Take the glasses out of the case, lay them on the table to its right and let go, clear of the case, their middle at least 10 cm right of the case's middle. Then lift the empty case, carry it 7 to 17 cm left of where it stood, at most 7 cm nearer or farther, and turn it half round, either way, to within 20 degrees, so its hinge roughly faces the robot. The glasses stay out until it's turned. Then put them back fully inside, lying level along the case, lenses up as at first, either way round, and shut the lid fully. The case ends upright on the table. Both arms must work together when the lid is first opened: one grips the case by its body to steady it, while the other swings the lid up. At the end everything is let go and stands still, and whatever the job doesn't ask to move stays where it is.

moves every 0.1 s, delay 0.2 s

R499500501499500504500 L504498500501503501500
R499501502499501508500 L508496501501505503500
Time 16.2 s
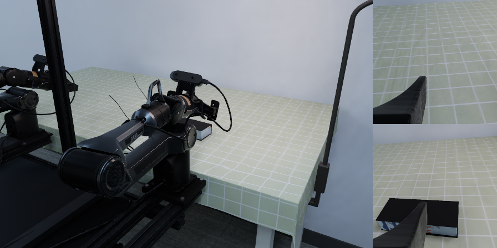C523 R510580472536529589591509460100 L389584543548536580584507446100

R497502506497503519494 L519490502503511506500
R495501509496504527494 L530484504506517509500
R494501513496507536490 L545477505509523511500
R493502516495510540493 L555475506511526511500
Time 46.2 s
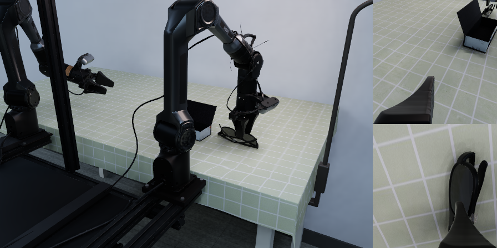C523 R543608477499600500433499426034 L430587538593536492492500400085

R491498489
R491498489
R491493490
R491488491
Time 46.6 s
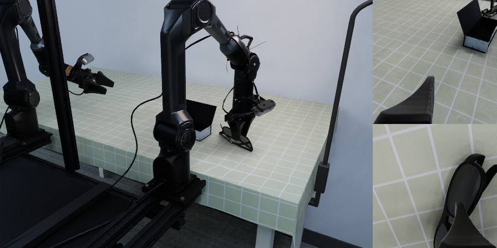C523 R539608473498600499433499426034 L430587538593536492492500400085

R481485501502499500500
R470484508
R450491522502498503500
R437498531502498505500
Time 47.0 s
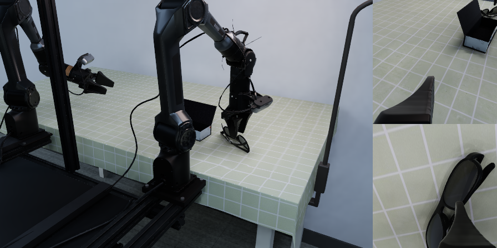C523 R535603474500600502434501425034 L430587538593536492492500400085

R429503537503498505500
R426504540503498506500
R428503540504499505500
R432503541505499505500
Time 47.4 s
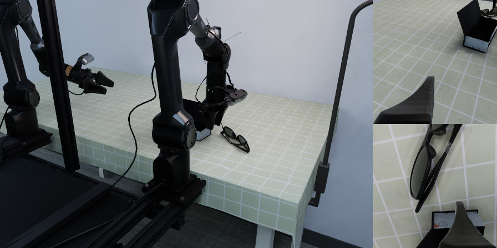C523 R517603484497600502438500421034 L430587538593536492492500400085

R449502534505500504500
R463502527504501503500
R480501516503502502500
R490501509502502501500
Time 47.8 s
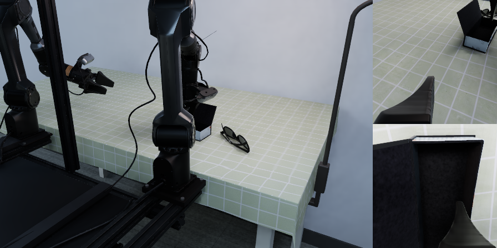C523 R497603495493600505441500419034 L430587538593536492492500400085

R496501505
R498501504
R499500504
R499500504
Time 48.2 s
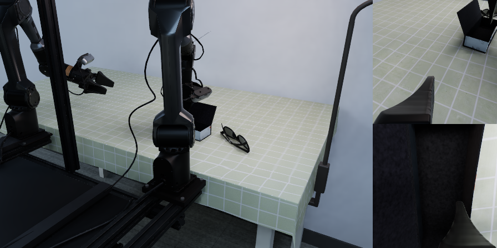C523 R493604497492600505441500420034 L430587538593536492492500400085

R499500503
R499500502
hold
hold
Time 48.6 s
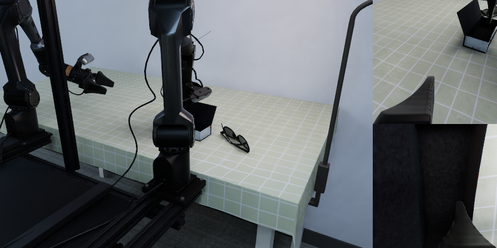C523 R493604498492599507440501420034 L430587538593536492492500400085

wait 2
R500506500
R500511500
R500519500
R500526498
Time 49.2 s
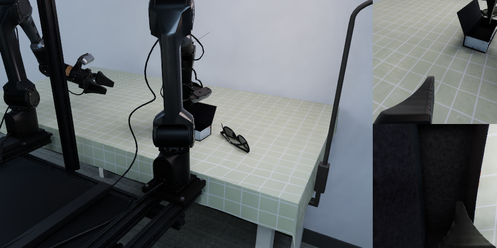C523 R493604499492599508440501420034 L430587538593536492492500400085

R500525496
R500520496
R499512496
R499507496
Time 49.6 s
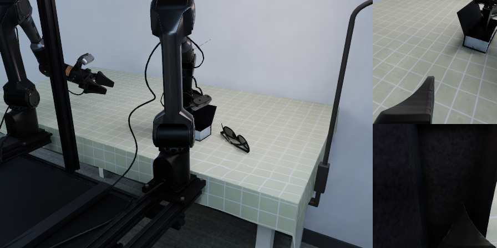C523 R494611499492599508438501421034 L430587538593536492492500400085

R499504495499499500492
R500503495499499500492
R500503495499498500485
R500503495498498500485
